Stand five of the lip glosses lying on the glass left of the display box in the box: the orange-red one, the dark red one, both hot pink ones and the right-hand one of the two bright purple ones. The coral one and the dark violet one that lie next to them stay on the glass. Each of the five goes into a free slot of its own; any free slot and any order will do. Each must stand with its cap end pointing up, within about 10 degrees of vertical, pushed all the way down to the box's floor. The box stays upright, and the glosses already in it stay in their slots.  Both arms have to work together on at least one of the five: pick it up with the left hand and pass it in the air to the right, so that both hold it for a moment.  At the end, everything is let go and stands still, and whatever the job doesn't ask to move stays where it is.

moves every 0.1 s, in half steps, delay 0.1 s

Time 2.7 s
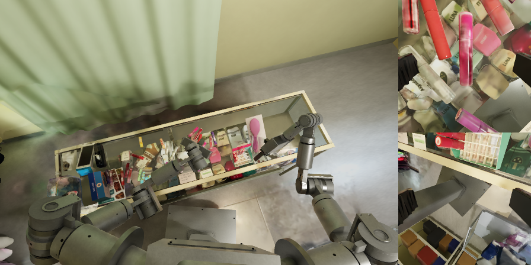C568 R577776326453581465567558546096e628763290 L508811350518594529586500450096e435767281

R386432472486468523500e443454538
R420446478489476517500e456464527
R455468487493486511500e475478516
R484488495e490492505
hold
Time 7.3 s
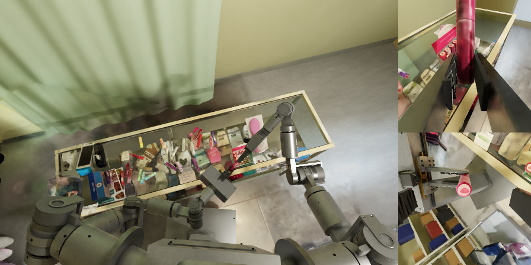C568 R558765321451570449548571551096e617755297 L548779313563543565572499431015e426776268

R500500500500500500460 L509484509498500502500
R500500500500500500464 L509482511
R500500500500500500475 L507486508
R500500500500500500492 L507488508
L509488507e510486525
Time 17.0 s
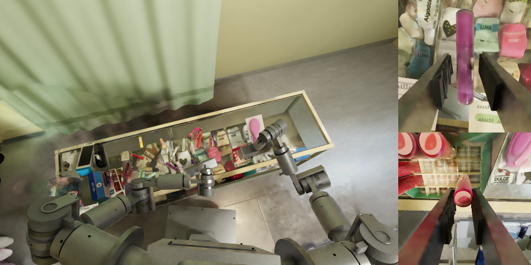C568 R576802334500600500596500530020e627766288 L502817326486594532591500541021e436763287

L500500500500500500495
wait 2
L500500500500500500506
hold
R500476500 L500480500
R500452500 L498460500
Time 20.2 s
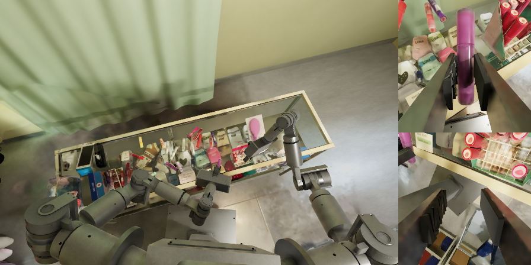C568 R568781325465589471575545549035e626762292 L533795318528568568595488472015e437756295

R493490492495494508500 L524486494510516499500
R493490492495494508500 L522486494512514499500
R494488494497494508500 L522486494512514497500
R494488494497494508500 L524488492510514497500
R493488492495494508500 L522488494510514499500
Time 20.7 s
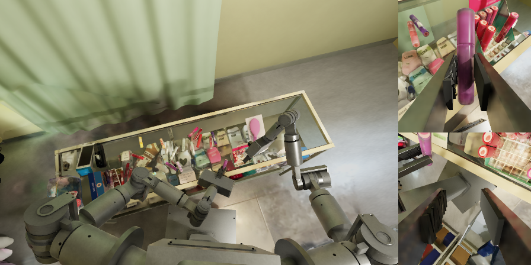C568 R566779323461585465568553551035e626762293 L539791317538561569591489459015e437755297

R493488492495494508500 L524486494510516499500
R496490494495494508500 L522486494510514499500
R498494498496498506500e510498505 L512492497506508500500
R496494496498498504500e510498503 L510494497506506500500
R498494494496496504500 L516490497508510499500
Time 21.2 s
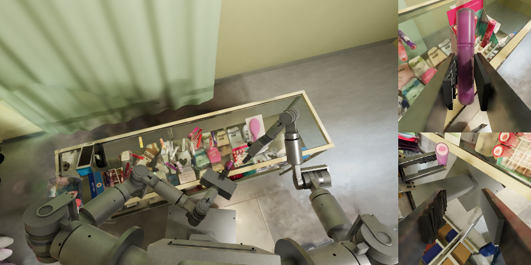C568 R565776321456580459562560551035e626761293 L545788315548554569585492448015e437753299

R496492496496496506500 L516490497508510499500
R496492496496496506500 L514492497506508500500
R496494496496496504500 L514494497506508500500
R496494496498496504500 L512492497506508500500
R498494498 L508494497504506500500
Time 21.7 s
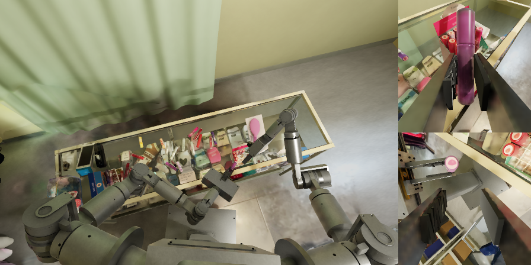C568 R564774320454577455557564551035e625760294 L549786314553550568580495441015e437752300

R498496498498498504500 L508496499504504500500
R498496498 L508496497504506500500
R498496498498498502500 L508494497504506500500
R498496498496498504500 L506496500504504500500
R498496498 L506496498504504500500
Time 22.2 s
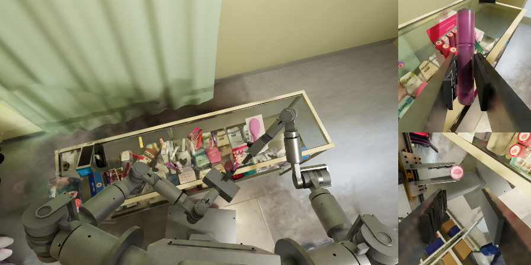C568 R563773319452574453553567551035e625760294 L551785313557547567577496436015e436751301

R498496498 L506496498
R498496498498498502500e510498503 L506496500502504500500
Re512498505 L506496500
R502500500 L504498500504502500500
R500498498500500502500 L504498498
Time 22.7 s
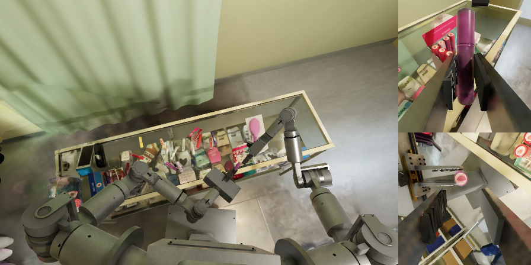C568 R563773319452573451552568551035e626760294 L553784313560545566575498434015e436750302

L504498500502504500500
R500498498498498502500 L504498500
R498496498 L502498500
R498496500 L504496498502502500500
R498498498 L504496498502504500500
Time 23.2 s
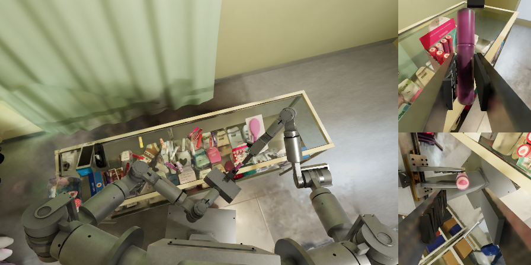C568 R563772319452572450551569551035e626760295 L554783312561544566574498432015e436750302

R498498498498498502500 L504498500502504502500
R500498498 L504498500
R500496498 L504498500502502500500
R498496498500500502500 L504498500
hold
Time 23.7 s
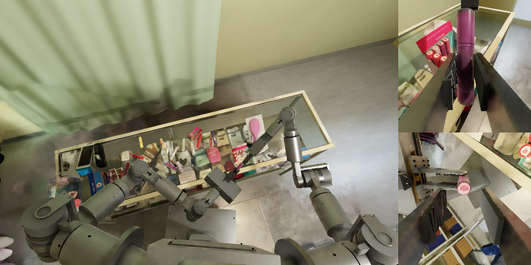C568 R563771318451571450550570551035e626760295 L555782312563544565572499431015e437749303

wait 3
L504492506502500500500
L509484511
L511482511502500498500
L509484509
L507488510
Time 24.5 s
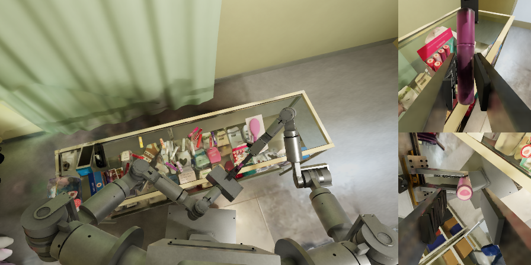C568 R562771318451571449549570551035e626760295 L557779314563542565572500431015e438748304

L509488509
L509488507
L504492504
R500500500500500500466
R500502500500500500466
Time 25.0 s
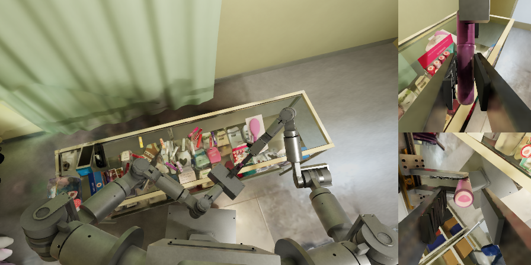C568 R562771318451571449549571551016e626760295 L558777316563542565572499431015e439746304

R500502500500500500486
R500500500500500500486
R500500500500500500486
L500500500502500500517
L500500500502500500517
L500500500500500500505
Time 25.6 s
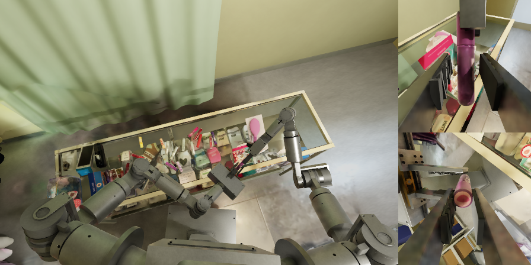C568 R562771318451571449549571551016e626759295 L558777316563542566572500431032e439746304

hold
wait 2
R511484511 L487482487
R522470523 L474462472
R513480515 L485476483
R502496504 L498496498
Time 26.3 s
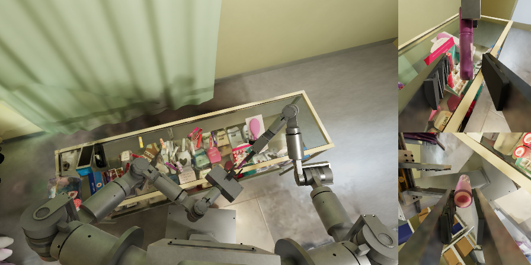C568 R565768321451571449549571551016e626757297 L555772312563542566572500431032e438746305

hold
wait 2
R500510500502502494490e500502498
R496540504506512475490e496506494
R497570510513522455490e491510491
R501584516522530442490e487512489
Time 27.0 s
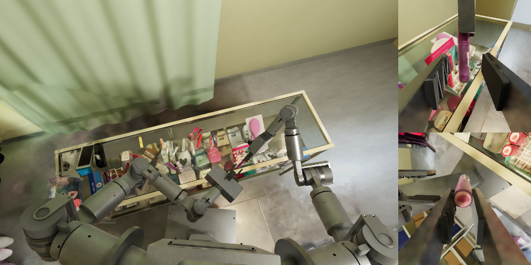C568 R565777322461582458567557549015e626758296 L555772313563542566572500431032e438746305

R508584526532536440490e487516485
R512572531536536447490e487516485
R510552531537534457490e489514485
R508532527534526469490e491512489
R505516516521514484490e495508492
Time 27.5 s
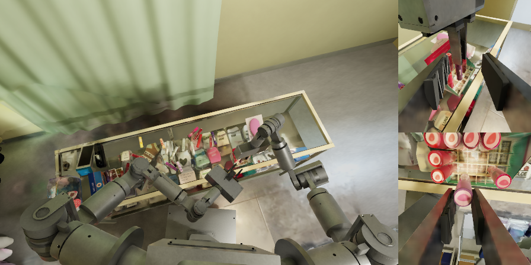C568 R567794331497600496595504530016e623761293 L555772313563542566572500431032e438746305

R502506504508506495490e498504496
hold
hold
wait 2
L495506510498498502500e496500502
L481524543493490509500e490500507
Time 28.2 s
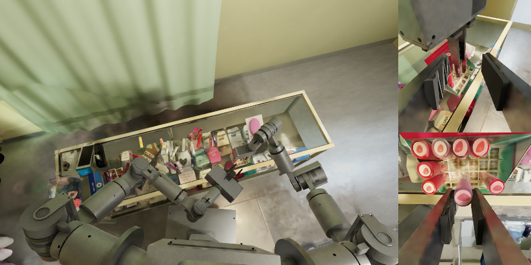C568 R568795331499600500596501528016e622762292 L554773314562542566573500431032e437746306

L462544583487482517500e485498513
L440560611481476521500e477496520
L421574622474470524500e472496522
L402580621468468526500e470496522
L392580612464468525500e466496523
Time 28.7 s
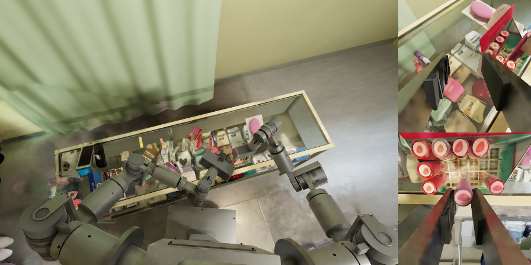C568 R568795331499600500596501528015e622762292 L536791343534568565587505450032e431745310

L390576592459468519500e466496523
L397568570459472513500e465496521
L409556551461476509500e469496518
L426544533466480506500e475496516
L449530518474486502500e481496511
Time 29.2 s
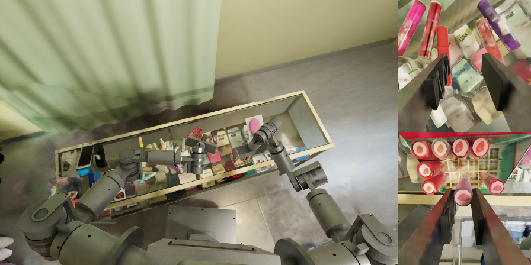C568 R568795331499600500596501528015e622762292 L509809360510591539596502472032e423744315

L471514510486492501500e488498507
L490504505e496500502
hold
hold
hold
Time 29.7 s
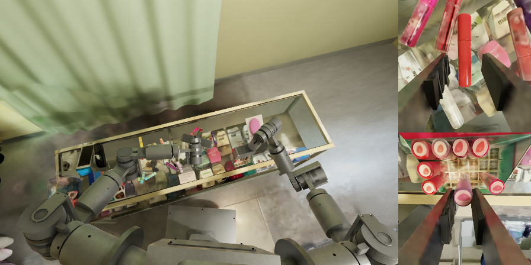C568 R568795331499600500596501528016e622763292 L506811361508594534597500475032e421744316

hold
R500502500 L500502502500500500491
R500504498 L500504502500498500491
R500508498 L500510502
R500512500 L500514502
R500508500 L498508500
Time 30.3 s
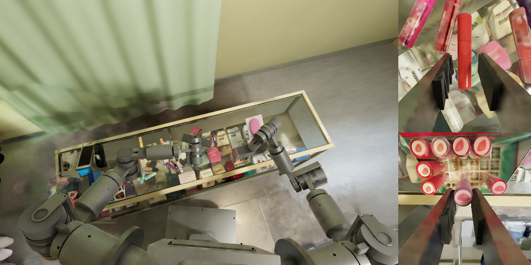C568 R567796331498600500596501528016e623763291 L506813362508594534597500476024e421744316

R500508500 L498506500
R500510500 L500510500
R502508500 L500510500
R500508500 L500508500
R500510500 L500508500
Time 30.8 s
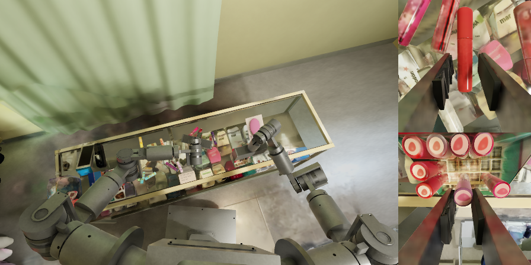C568 R568798331499600500596501528016e623764290 L506815362508594534597500476024e421745316

R500508500 L500508500
R500506500 L500506500
R500506498 L500506500
R502506500 L500506500
R502506500 L500506500
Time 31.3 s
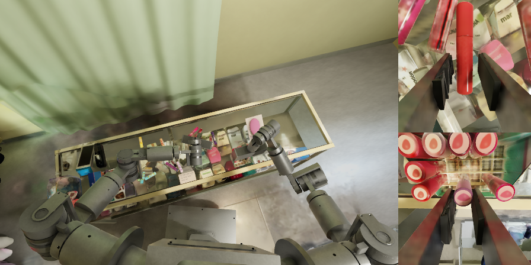C568 R568800331499600500596501528016e623765290 L506817362508594534597500476024e422745315

R500506500 L500506502
R500504500 L500506502
hold
R500504500
R500504500
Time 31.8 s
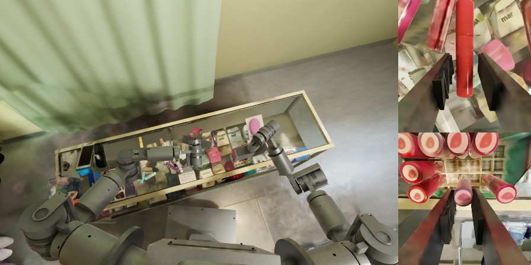C568 R567801331499600500596501528016e624765289 L506818362508594534597500476024e422746315

R500504500
hold
R500502500
R500504500
R500504500
R500500500
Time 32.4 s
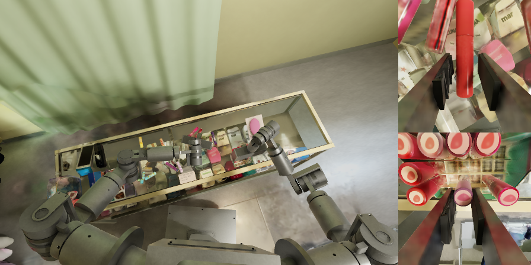C568 R567802331498600500596502528016e624765289 L506818362508594534597500476024e422746315

hold
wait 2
R500502500500500500514 L500500500500500500487
R500502500500500500510 L500500500500500500486
L500500500500500500495
hold
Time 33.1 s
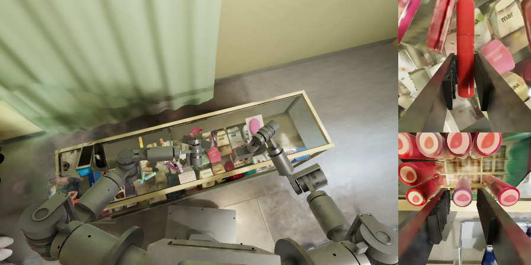C568 R567802331498600500596502528026e624765289 L506818362508594534597500476015e422746315

hold
L500500500500500500506
hold
R500494500 L498496500
R500490500 L498492500
R500486500 L500492502
R500484500 L500490500
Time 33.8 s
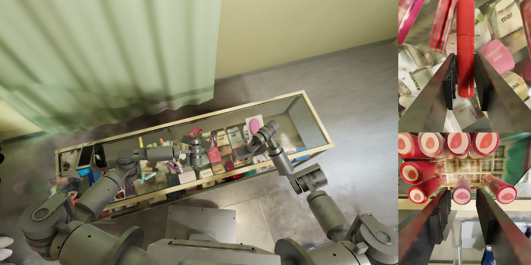C568 R568800331499600500596501528026e623764290 L506817362508594534597500476015e421745315

R498478502 L500482500
R498474500 L500474502
R491462493495494512509 L522458472512510493500
R483450483490488523509 L544446443521520486500
R483448483488488525500 L547446434523522484500
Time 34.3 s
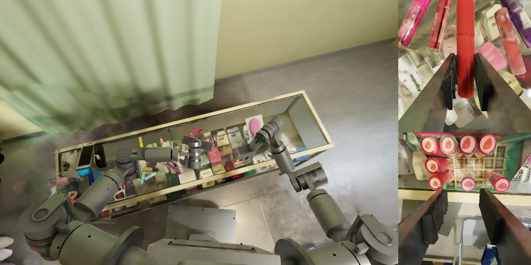C568 R566792330492600496595509531033e623763292 L509808358513591539596499471015e420745316

R483448483488488525500 L547444434523522484500
R483446481488488525500 L547446432523522484500
R481446481488486525500 L547446432523522484500
R481448483488486525500 L547446432521524484500
R483448483488488525500 L549444434523524484500
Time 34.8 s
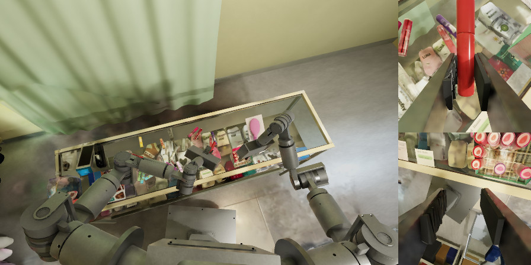C568 R561776324468593480583538541035e621760294 L524790337540574554584494447015e417750313

R483448481488488525500 L547444434523522484500
R483446481486486525500 L547444432523522484500
R483446481486486525500 L549444432523522484500
R481446483488488527500 L549444432521522484500
R481446481488488525500 L547444432523522484500
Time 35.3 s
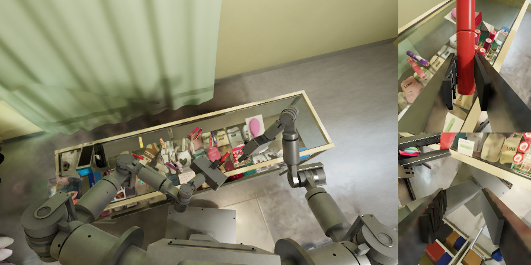C568 R556761318450579464565562544035e618758295 L538774319562554557570496428015e420751311

R483446481488488525500 L547444432523522484500
R489470491493492515500 L527470462512512493500
R498496498 L506496494e501508492
Le495510492
hold
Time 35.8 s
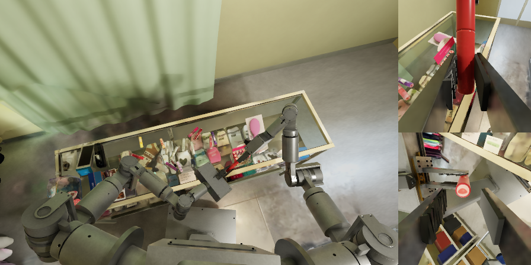C568 R554755316444570456555571544035e615756296 L544767310570544556562500422015e423752309

hold
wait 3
L504492504
L511484509498500502500
L511484509
L506488506
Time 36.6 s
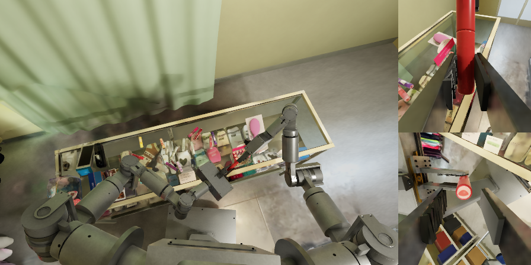C568 R554755316444570456555571544035e615756296 L546765312570545556562500422015e425751309

L506490506
Re514500505 L509490507e508502493
Re516500505 L509490507e507504491
L506494504
R500498500500502500466 L502496502
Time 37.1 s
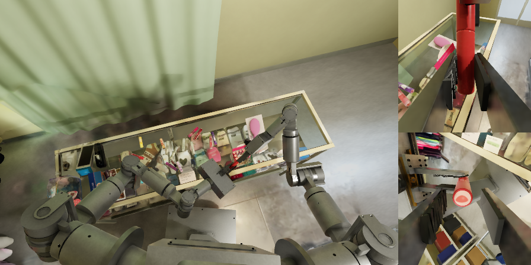C568 R554755316444571456555571544035e617756296 L548762313570545556562500422015e426750309

R500498500500500500466
R500500500500500500486
R500500500500500500486
R500500500500500500486
L500500500500500500517
